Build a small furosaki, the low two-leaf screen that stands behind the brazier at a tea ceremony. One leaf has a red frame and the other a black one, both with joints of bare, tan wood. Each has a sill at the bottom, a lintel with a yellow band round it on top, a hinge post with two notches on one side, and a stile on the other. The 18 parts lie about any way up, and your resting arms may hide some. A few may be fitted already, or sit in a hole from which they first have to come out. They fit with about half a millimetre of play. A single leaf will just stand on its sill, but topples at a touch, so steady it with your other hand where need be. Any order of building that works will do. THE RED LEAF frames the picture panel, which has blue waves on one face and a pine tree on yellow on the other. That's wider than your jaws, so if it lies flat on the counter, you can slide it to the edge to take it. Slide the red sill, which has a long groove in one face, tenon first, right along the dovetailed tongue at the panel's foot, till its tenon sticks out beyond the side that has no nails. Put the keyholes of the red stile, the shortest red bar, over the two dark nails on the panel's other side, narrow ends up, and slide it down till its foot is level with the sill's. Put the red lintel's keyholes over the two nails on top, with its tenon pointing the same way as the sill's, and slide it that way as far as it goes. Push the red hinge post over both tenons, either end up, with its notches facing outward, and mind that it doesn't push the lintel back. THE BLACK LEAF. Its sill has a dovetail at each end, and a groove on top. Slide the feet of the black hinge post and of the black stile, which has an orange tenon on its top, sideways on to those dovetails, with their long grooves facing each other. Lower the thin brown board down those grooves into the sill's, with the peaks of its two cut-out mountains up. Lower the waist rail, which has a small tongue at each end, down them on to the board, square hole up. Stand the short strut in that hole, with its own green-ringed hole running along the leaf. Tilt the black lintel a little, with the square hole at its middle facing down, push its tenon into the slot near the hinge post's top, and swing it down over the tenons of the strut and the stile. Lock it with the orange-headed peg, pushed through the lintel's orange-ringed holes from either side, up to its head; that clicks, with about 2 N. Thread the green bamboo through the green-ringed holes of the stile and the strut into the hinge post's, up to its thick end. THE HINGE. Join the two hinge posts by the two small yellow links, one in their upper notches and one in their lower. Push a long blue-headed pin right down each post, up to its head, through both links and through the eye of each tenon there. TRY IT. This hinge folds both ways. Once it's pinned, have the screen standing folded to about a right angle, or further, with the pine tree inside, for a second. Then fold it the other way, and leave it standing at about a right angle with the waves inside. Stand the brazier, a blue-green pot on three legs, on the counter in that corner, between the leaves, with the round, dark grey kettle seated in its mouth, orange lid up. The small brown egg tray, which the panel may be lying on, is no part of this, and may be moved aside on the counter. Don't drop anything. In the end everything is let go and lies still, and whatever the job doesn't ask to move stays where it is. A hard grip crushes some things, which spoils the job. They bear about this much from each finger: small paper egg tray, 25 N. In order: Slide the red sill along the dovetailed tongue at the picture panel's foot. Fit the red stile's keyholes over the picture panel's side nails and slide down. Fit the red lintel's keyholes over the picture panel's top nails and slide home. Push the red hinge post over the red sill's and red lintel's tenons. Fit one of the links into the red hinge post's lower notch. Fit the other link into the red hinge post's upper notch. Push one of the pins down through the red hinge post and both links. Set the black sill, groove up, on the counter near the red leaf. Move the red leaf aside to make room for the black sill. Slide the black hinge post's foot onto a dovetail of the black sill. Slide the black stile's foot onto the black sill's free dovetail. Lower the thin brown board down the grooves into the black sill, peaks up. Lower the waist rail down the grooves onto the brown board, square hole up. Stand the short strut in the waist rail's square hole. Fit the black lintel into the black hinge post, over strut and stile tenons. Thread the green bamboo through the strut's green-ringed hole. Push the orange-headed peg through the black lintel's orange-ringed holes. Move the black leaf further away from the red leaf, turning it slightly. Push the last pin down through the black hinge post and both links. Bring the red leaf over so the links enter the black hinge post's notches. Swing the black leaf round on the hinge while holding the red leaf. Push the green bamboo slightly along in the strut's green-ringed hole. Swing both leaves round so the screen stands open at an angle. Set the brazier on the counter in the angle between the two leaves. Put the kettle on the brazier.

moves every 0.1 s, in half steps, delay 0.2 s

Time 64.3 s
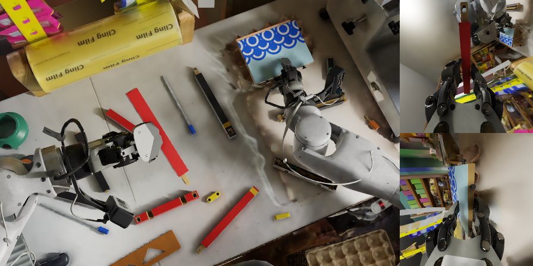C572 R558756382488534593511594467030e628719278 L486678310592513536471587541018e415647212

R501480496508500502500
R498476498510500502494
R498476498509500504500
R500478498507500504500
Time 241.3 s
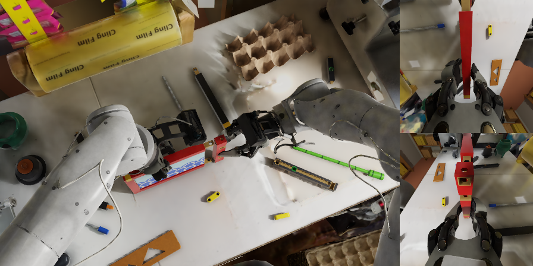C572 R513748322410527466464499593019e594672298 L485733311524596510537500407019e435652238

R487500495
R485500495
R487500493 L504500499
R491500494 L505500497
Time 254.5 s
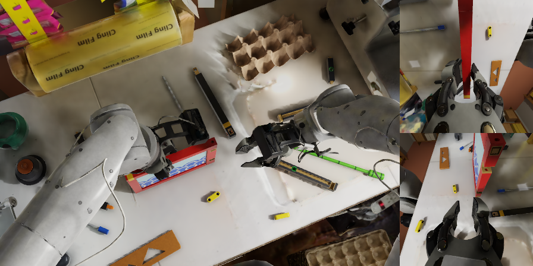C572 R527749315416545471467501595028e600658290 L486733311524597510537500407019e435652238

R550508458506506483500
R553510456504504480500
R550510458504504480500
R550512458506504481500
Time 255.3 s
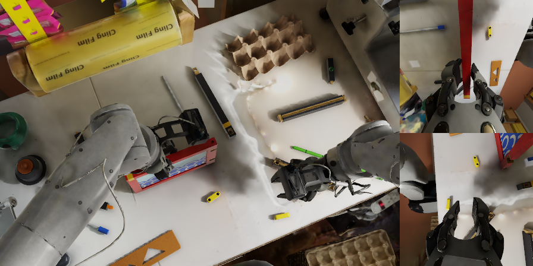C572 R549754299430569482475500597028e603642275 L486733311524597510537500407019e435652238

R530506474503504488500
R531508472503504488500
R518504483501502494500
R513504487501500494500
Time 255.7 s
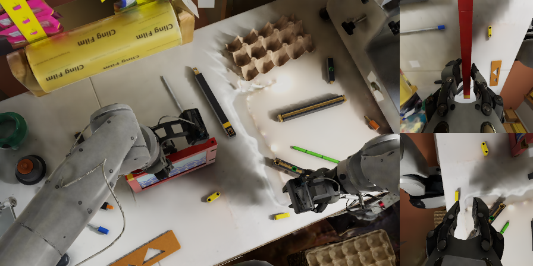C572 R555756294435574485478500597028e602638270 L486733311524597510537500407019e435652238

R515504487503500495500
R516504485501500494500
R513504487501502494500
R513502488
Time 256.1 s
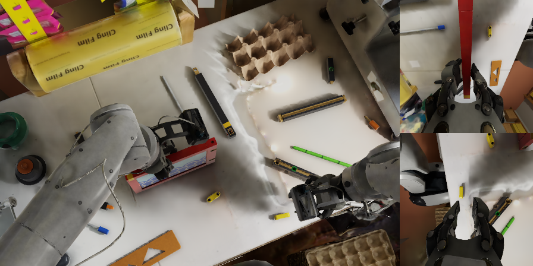C572 R558756291438577487478499598028e601636268 L486733311524597510537500407019e435652238

R510502490501500496500
R510502492
R508502490501502496500
R506502491
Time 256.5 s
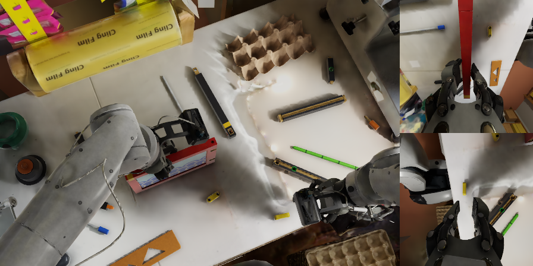C572 R561757289440579488479499598028e601634266 L486733311524597510537500407019e435652238

R503500495
R500500498
hold
hold
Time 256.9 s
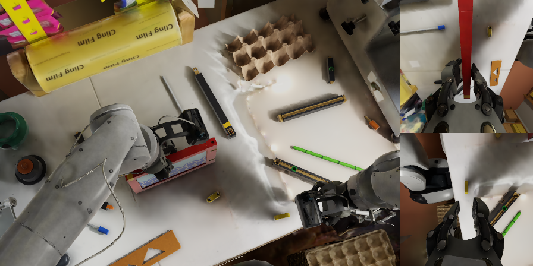C572 R562757288441580489480499598028e600634265 L486733311524597510537500407019e435652238

R489514495
R482524496
R479526491
R483522492
R488512491
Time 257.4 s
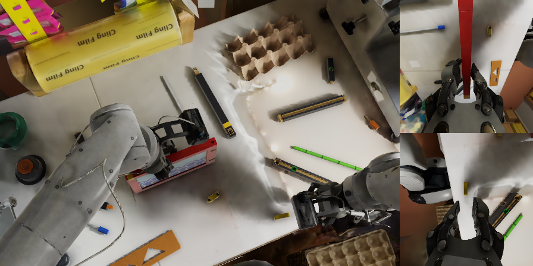C572 R560760288441580490480498598028e600635267 L486733311524597510537500407019e435652238

R491510494
R491512496
R491512496
R491512496
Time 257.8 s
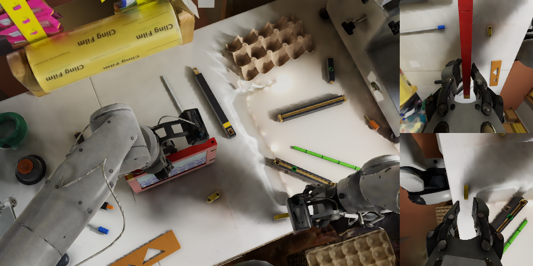C572 R558763287441580489480498598028e600637270 L486733311524597510537500407019e435652238

R491512496
R491510496
R493506496500500500471
R497502497500500500471
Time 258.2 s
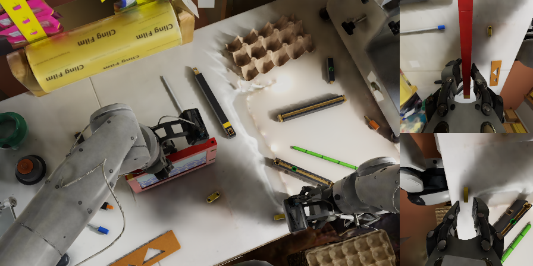C572 R556765287441580489480499598028e600639272 L486733311524597510537500407019e435652238

R498500498500500500483
R498500498500500500492
R498500500500500500492
R500500500500500500492
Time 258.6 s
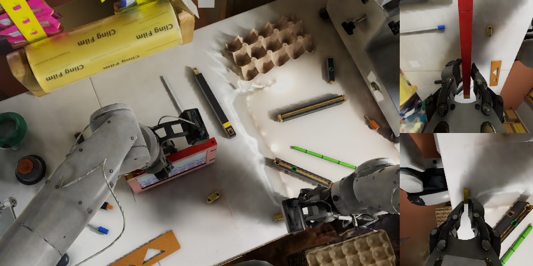C572 R556765287441580489480498598008e600638272 L486733311524597510537500407019e435652238

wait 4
R500470500500496500492
R498440500498492502492
R499444504497480503492
R501460504497470503492
R498472508498466508492
R496476507498464510492
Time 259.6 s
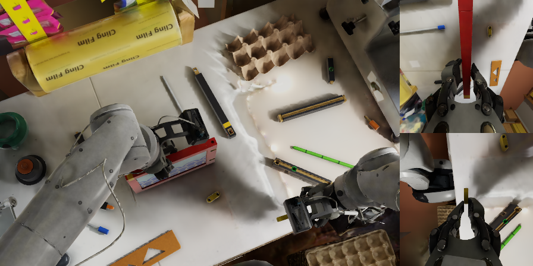C572 R556756285442579480470501595008e599635267 L486733311524597510537500407019e435652238

R491484512497466514492
R486488515498468518492
R482492518499472522492
R478496524500474527492
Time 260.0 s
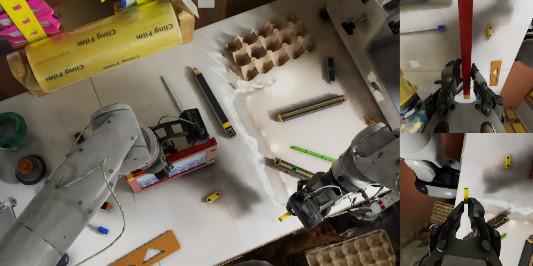C572 R555752287443574464446499584008e601638270 L486733311524597510537500407019e435652238

R476498525500476529492
R476498523500476527492
R476498523502476529492
R476498525501478531492
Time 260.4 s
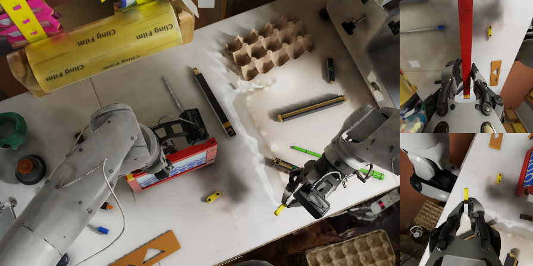C572 R551750291439563453431488572008e605646278 L486733311524597510537500407019e435652238

R476500527505488532492
R475500529509496535492
R476496527508504537492
R477496528508508537492e548558504
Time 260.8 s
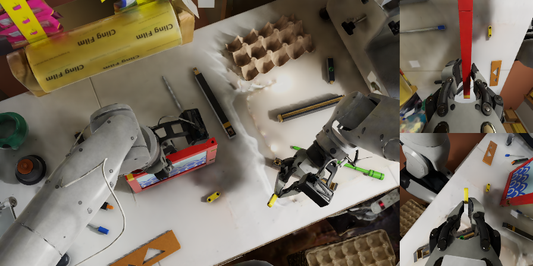C572 R546750297433551447427469561008e608656285 L486733311524597510537500407019e435652238

R477496528508510537492e551560503
R477496528508510537492
R476496527511514533492
R477498528514520530492
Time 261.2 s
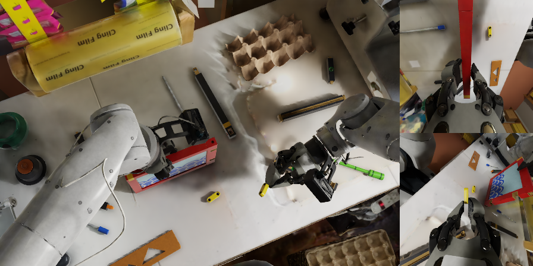C572 R541749302419536453441447561008e616666286 L486733311524597510537500407019e435652238

R478496526515524524492
R479496522514526519492
R478492524516528520492e542532475
R480492524516528520492e542536475
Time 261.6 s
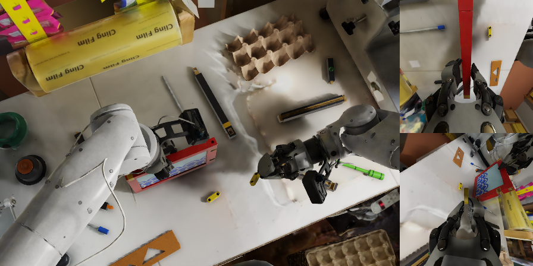C572 R536748308408524469462430561008e622673285 L486733311524597510537500407019e435652238

R480492524516528520492
R481494522517528518492
R479496520518528512492
R479496520519528508492
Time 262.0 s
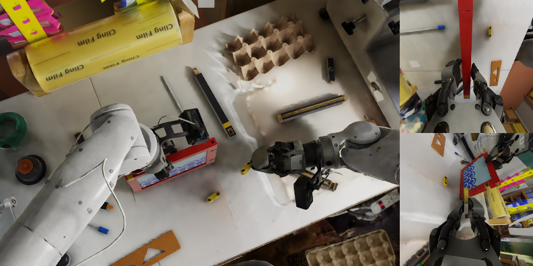C572 R532747314401514491484419556008e629679280 L486733311524597510537500407019e435652238

R479494520521528505492
R481496520522528503492
R482496518520526502492
R485500513516522500492
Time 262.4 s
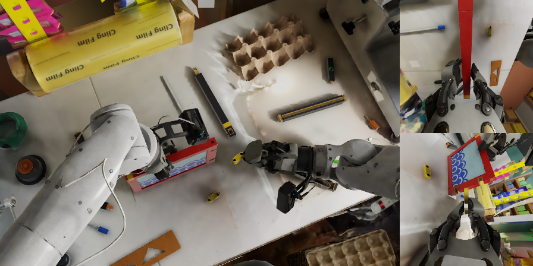C572 R528746319401508514499410543008e632682279 L486733311524597510537500407019e435652238

R486500507513516499492
R489500506513512499492
R489500506513512499492e504518501
R489500506513512499492e509524498
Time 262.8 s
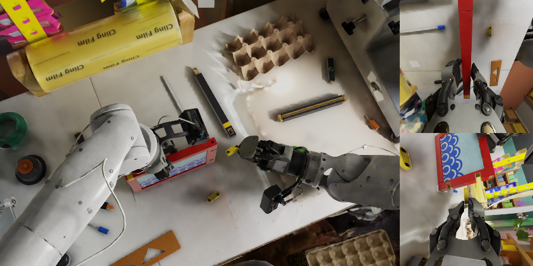C572 R525746323405505531505405531008e631682280 L486733311524597510537500407019e435652238

R492498507510514502492
R494500507517516498492
R493502505524518493492e494518507
R492502498526518491492e502528502
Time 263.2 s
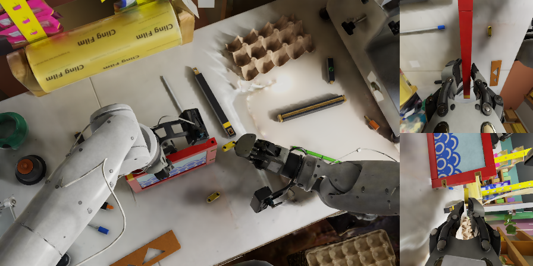C572 R524745325409502541506402520008e630685280 L486733311524597510537500407019e435652238

R498500498528520494492
R499502496515510495492
R497506493e503508497
Re505508495
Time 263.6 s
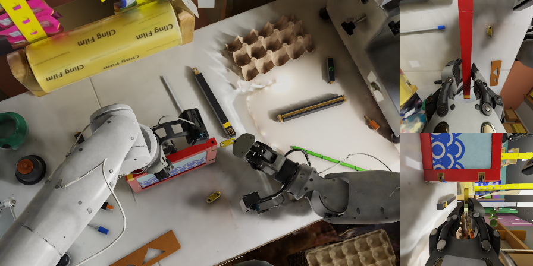C572 R523745326415498552502400500008e629688282 L486733311524597510537500407019e435652238

hold
hold
hold
L500488500
